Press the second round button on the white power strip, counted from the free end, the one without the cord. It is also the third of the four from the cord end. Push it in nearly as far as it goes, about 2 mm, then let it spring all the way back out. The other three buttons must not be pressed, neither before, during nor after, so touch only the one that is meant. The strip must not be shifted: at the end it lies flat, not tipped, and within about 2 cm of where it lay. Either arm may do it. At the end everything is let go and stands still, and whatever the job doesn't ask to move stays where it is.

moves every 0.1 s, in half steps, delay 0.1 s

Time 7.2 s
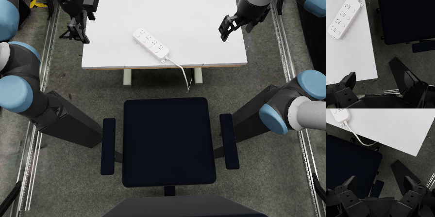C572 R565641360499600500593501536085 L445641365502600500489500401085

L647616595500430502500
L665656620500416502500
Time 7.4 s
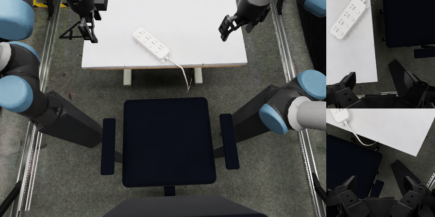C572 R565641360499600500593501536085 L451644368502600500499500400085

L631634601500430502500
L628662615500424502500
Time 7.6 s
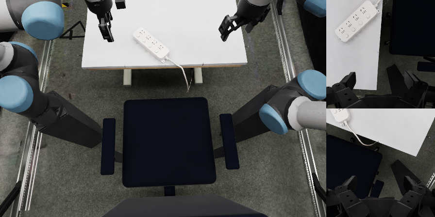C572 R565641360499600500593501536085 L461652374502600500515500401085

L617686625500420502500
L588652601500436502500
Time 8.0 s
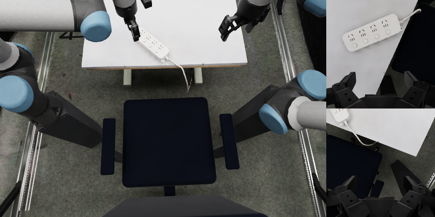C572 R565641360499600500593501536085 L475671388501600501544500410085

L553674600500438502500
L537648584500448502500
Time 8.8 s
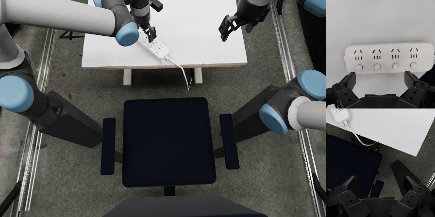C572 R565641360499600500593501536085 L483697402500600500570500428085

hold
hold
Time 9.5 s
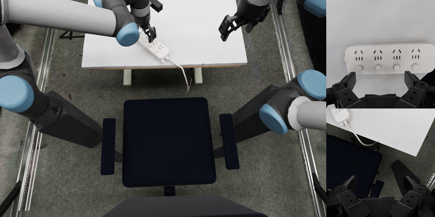C572 R565641360499600500593501536085 L483697402499600500570501429085

L497518503
L497520503500500500460
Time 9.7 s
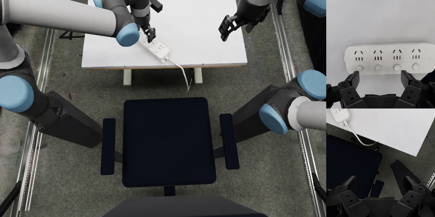C572 R565641360499600500593501536085 L483698403500600500570501429066

L497520503500500500460
L497520503500500500460
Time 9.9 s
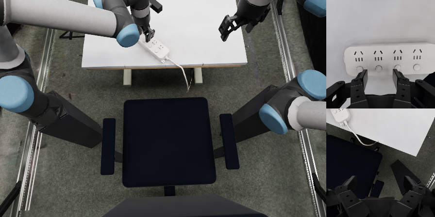C572 R565641360499600500593501536085 L483699403500600500570501428045

L497518503500500500460
L497516503500500500464
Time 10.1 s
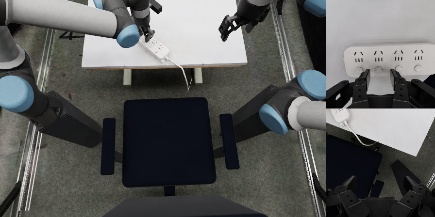C572 R565641360499600500593501536085 L483700403500600500570501428030

L498514501500500500477
L498514501500500500491
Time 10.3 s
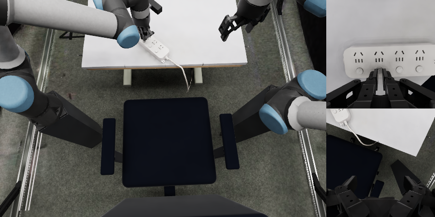C572 R565641360499600500593501536085 L483701403500600500570501428007

L498512501500500500495
L498512500
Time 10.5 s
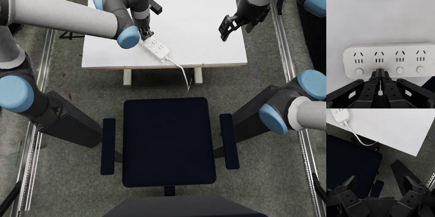C572 R565641360499600500593501536085 L483702403500600500570501429002

L498512500
L498510500
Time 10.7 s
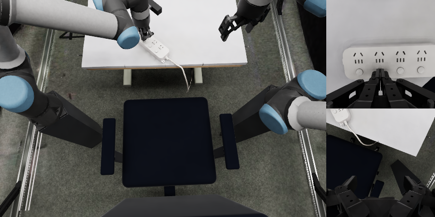C572 R565641360499600500593501536085 L483702403500600501570500429001

L498510500
L498510500
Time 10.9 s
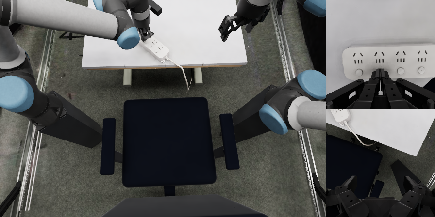C572 R565641360499600500593501536085 L483703403500600501570500429001

L500510500
L500510500
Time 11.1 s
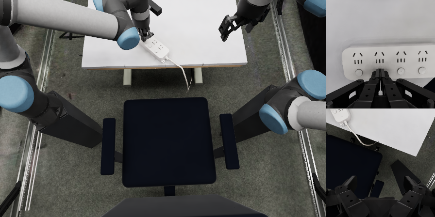C572 R565641360499600500593501536085 L483703403500600501570500429001

L500510500
L498510500
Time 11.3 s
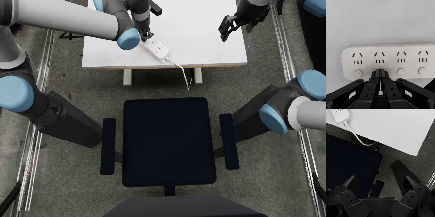C572 R565641360499600500593501536085 L483704403500600501570500429001

L498510500
L498510500
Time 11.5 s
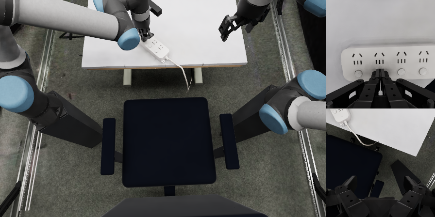C572 R565641360499600500593501536085 L483704403500600501570500429001

L498508500
L498506500
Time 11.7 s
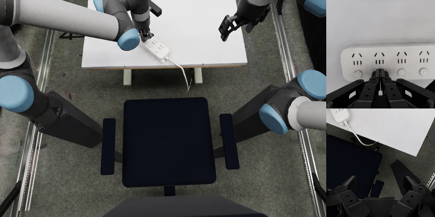C572 R565641360499600500593501536085 L483704403500600501570500429001

L498504500
L498504500
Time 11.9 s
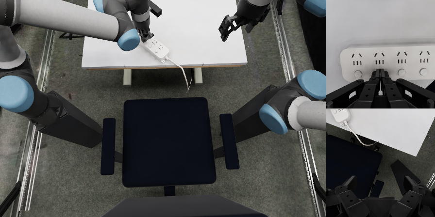C572 R565641360499600500593501536085 L483705403500600501570500429001

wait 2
L500490500
L500478500
L498478500
L500480500
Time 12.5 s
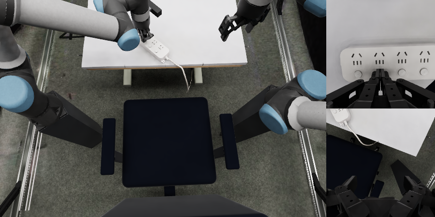C572 R565641360499600500593501536085 L483704403500600500570501428001

L502484500
L502488500
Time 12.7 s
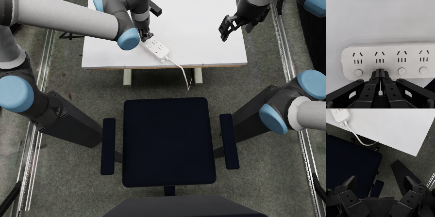C572 R565641360499600500593501536085 L482704403499600500570501428001

L504488501
L504488501
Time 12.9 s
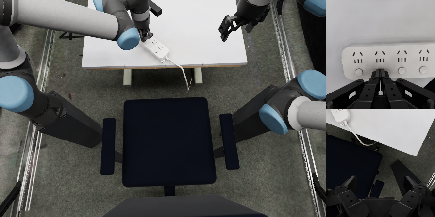C572 R565641360499600500593501536085 L482704403499600500570501428001

L504490501
L504492501
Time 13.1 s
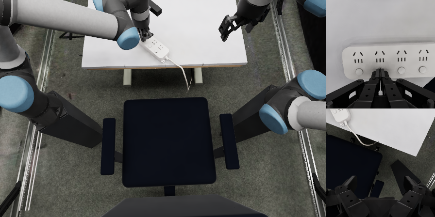C572 R565641360499600500593501536085 L482703403499600500570501428001

L502496500
hold
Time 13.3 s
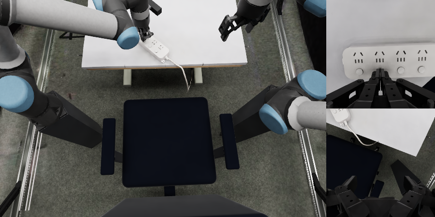C572 R565641360499600500593501536085 L482702403500600500570501428001

hold
hold
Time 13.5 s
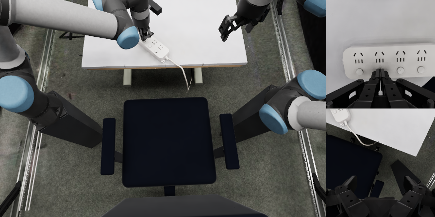C572 R565641360499600500593501536085 L483702403500600501570501428001

L500490500500500500540
L500478500500500500540
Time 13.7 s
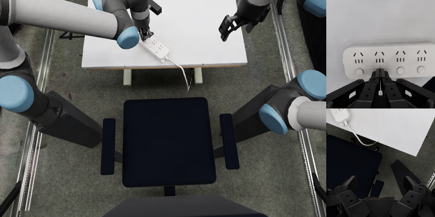C572 R565641360499600500593501536085 L483702403500600501570501428001

L500466500500500500540
L500458500500500500540
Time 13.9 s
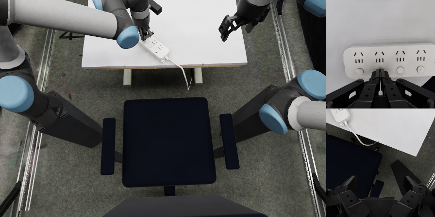C572 R565641360499600500593501536085 L483701403500600501570500428006

L500454500500500500540
L500452500500500500540
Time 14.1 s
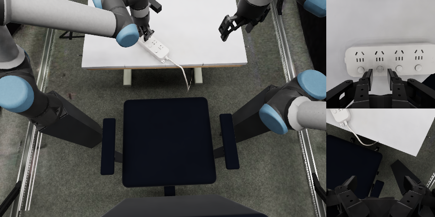C572 R565641360499600500593501536085 L483699403500600501570500428034

L500452500500500500540
L500450500500500500540
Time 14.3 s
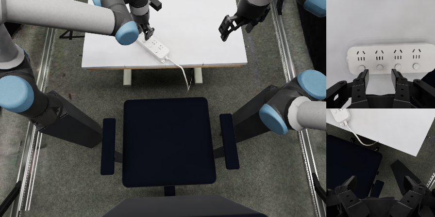C572 R565641360499600500593501536085 L483696403500600501570500428045

L500460500498500500536
L500472500498500500522
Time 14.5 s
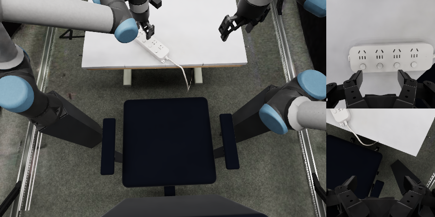C572 R565641360499600500593501536085 L483693403500600501570500428070

L498484500500500500508
L498492500
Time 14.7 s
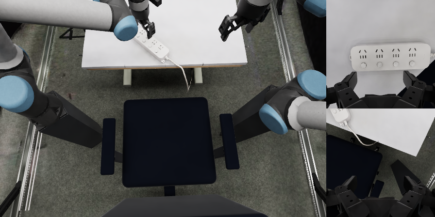C572 R565641360499600500593501536085 L483691403500600500570500428082

hold
hold
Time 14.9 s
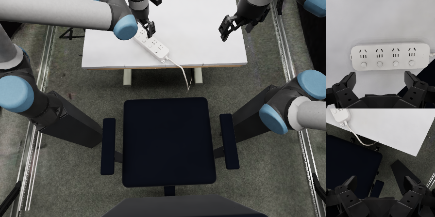C572 R565641360499600500593501536085 L483690403500600500570500429085

hold
hold
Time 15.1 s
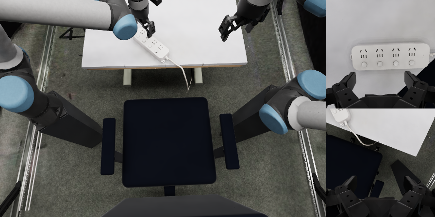C572 R565641360499600500593501536085 L483690403500600500570500429085

hold
hold
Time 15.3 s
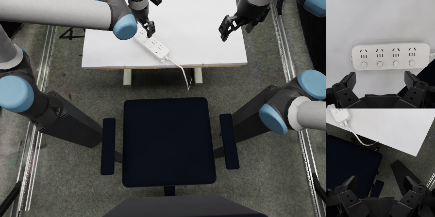C572 R565641360499600500593501536085 L483690403500600501570500429085

hold
hold
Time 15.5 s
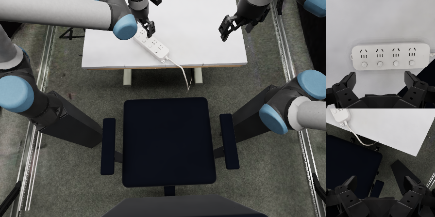C572 R565641360499600500593501536085 L482690403500600501570500429085

hold
hold
